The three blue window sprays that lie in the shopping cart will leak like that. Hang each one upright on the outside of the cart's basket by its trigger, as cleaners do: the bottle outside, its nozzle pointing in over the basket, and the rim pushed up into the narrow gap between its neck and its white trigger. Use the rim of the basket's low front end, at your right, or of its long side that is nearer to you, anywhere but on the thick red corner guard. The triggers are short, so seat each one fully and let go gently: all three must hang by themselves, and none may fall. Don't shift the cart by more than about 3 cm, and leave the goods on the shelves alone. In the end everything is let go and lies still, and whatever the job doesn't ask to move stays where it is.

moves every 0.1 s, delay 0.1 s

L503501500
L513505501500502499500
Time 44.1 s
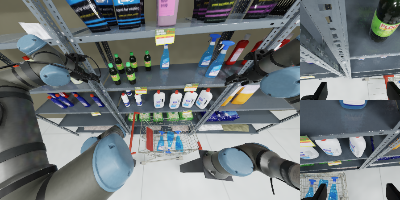C549 R621592351505590543600500490088 L391586371504588548600501491088

L528511501500505498500
L545517500500508496500
L559522497499510495500
L570527491499512494500
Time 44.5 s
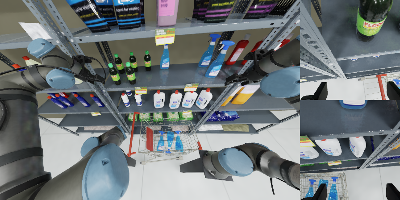C549 R621592351505590543600500490088 L403590371509588547599498484088

L579531484498514494500
L586534474498515494500
L590537464496516494500
L590539453496516493500
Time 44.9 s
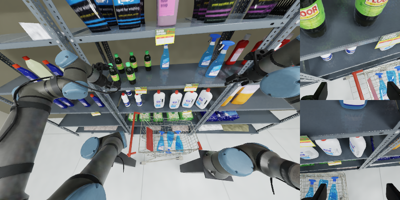C549 R621592351505590543600500490088 L431602364524588542594490467088

L587540442495517493500
L581540433495517494500
L573540425494518495500
L562539420493517496500
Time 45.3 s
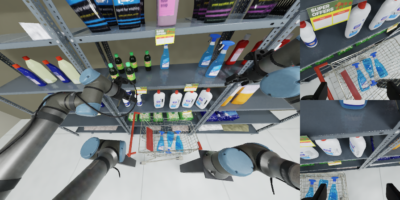C549 R621592351505590543600500490088 L462616343539587530584480449088

L551538418493516496500
L540535419493514497500
L530532424494513498500
L521527432495511499500
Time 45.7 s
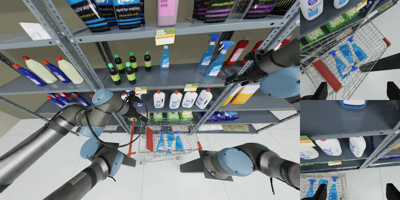C549 R621592351505590543600500490088 L480630314547587514571472436088

L514522444496510499500
L508516458497507499500
L504510474498504499500
L501504488
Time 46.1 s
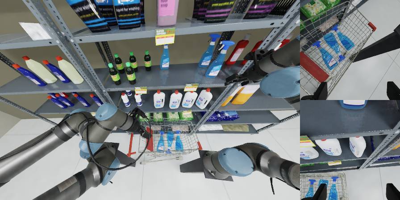C549 R621592351505590543600500490088 L485637295549587504563468430088

L500501497
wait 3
L501500501
L503498504499500501500
L507495508499499501500
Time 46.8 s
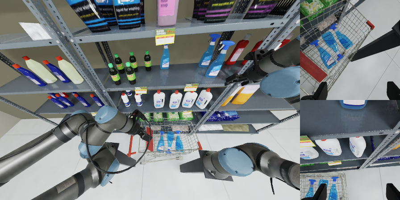C549 R621592351505590543600500490088 L486638293549587503563467429088

L511492512498498502500
L516492516498497502500
L520491521497497503500
L525492525497496503500
